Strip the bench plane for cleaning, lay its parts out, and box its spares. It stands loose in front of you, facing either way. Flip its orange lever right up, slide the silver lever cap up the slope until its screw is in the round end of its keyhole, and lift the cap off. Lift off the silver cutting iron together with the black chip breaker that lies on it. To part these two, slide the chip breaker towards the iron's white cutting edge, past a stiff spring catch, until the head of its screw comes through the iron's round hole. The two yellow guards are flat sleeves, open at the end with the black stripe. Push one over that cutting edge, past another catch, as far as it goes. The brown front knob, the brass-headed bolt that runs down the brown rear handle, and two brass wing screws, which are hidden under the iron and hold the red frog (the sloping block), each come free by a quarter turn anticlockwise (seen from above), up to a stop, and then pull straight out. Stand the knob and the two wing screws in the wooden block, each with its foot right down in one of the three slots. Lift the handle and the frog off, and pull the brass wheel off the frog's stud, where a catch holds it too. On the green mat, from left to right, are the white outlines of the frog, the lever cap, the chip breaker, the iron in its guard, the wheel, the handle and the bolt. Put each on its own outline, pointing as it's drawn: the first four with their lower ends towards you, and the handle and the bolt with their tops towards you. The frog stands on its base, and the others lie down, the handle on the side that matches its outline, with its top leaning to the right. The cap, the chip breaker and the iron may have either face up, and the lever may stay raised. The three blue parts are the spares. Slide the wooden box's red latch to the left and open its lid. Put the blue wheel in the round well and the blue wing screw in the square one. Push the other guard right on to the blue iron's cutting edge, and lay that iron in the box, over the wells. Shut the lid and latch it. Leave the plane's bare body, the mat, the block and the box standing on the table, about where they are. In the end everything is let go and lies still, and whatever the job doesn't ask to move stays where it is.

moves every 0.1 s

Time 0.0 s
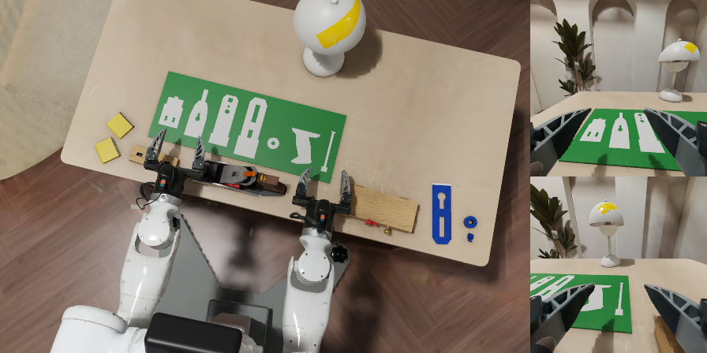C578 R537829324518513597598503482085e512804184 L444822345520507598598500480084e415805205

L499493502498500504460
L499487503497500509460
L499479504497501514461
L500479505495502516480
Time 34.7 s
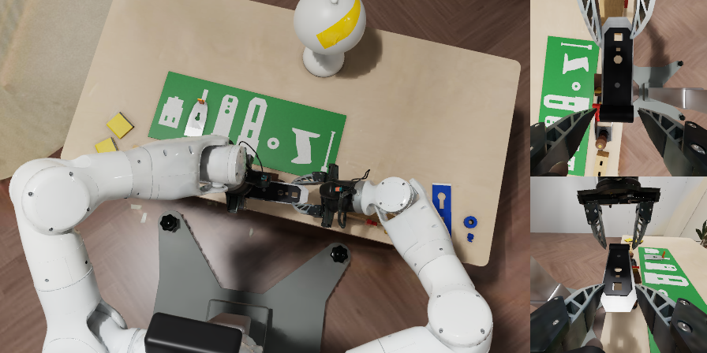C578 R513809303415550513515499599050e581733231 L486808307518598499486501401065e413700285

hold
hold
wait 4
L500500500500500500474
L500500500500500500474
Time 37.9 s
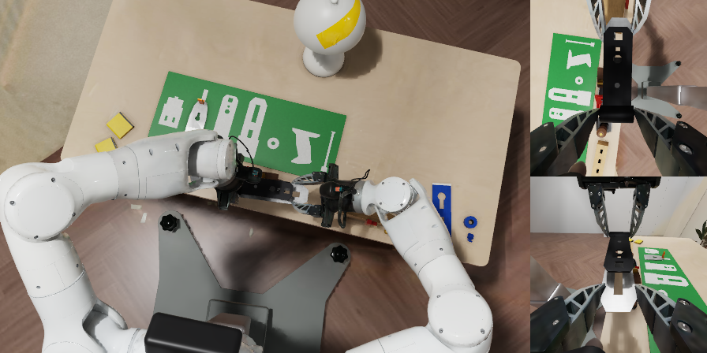C578 R512809303415550513515499599050e581733231 L481801309518598498489500401052e408697282

L491493527500488500490
L488508532500487501490
L486517531499487502490
L491511520500492501490
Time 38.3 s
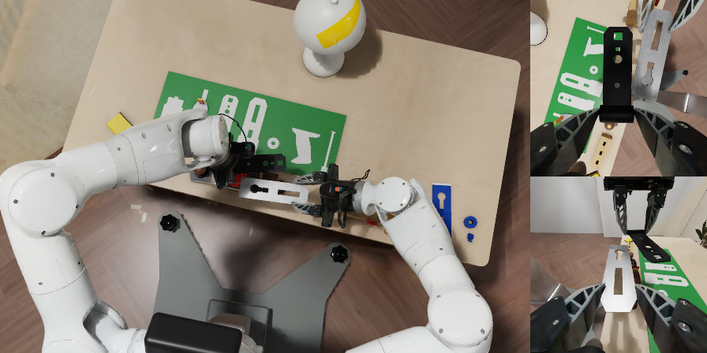C578 R512809303415550513515499599050e581733231 L476803320516599501506500400052e409700283

L493514517500491501490
L492519522499487501490e509510507
L490520522499488501490e510509507
L490521523500486501490
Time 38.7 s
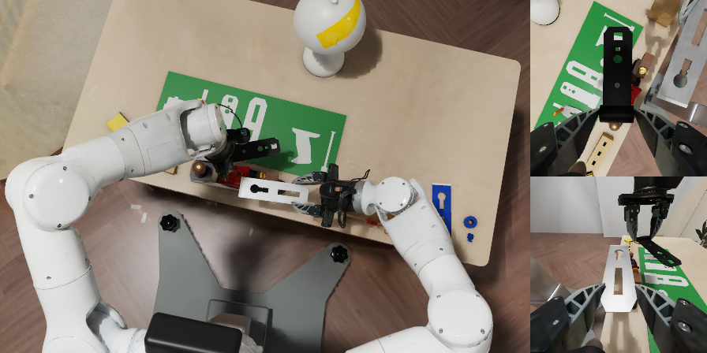C578 R512809303415550513515499599050e581733231 L474810329515599503522499403052e411704286

L490524524500483501490
L492518515499489501490
L494517513499488501490
L494520517500483501490e511511506
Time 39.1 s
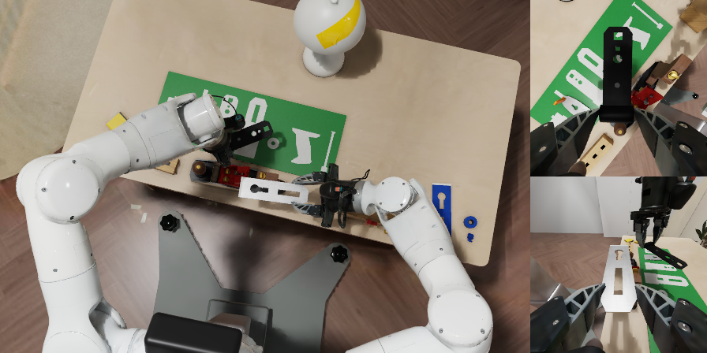C578 R512809303415550513515499599050e581733231 L471818336514599505543499410052e413710289

L493524518500481501490e513513506
L492522517501481501490
L492522515500481501490
L494522512500481500490
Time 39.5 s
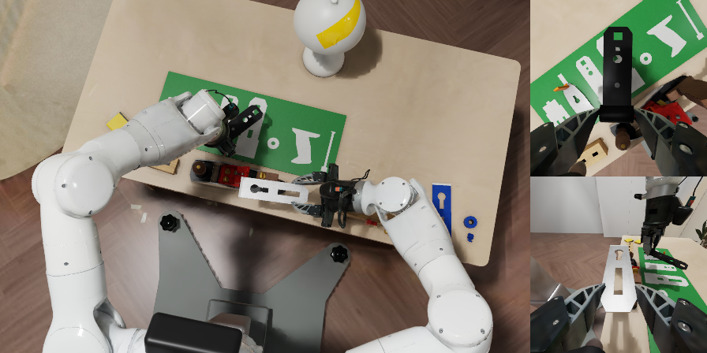C578 R512809303415550513515499599050e581733231 L468827343510599509567500425052e417716291

L495520512500481500490
L496519510500482500490
L498518510501482500490
L498519507501481500490
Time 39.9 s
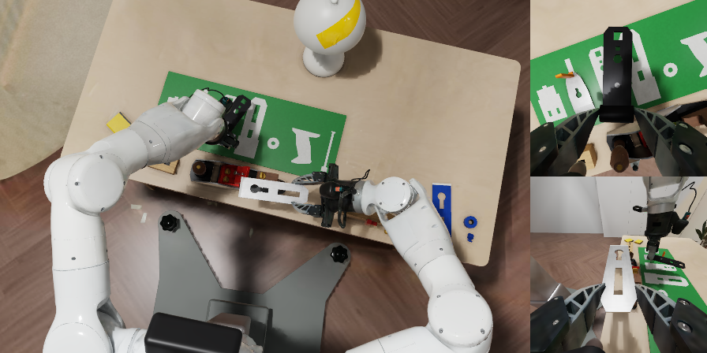C578 R512809303415550513515499599050e581733231 L466834347507599513585500447052e419722293

L498518506501481499490
L498518505501481499490
L499510503501489499490
L501509501501492499490
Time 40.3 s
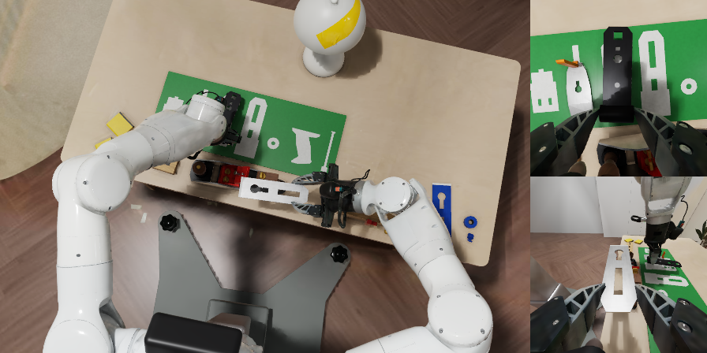C578 R512809303415550513515499599050e581733231 L465840349506599516594500467052e420727294

L501509501501488499490
L500509499500491500490
L501507500e492514501
L501506501e490515501
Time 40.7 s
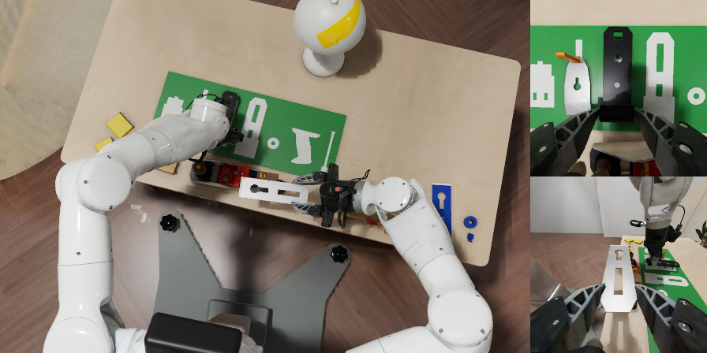C578 R512809303415550513515499599050e581733231 L466843349504598517597501475052e420731294

L501508499
L500507500
L499507501
L500507501
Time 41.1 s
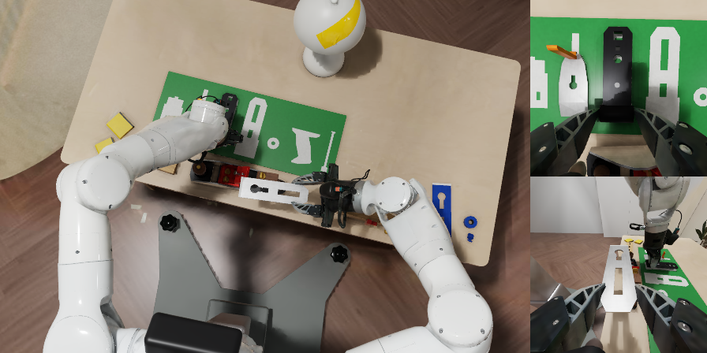C578 R512809303415550513515499599050e581733231 L466846348504599516597500476052e419734294

L500504501e496508500
Le495506500
hold
hold
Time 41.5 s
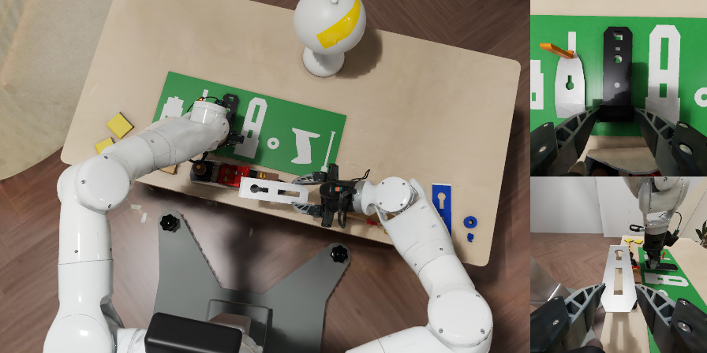C578 R512809303415550513515499599050e581733231 L466847348504599516597500476052e418736294

hold
hold
hold
hold
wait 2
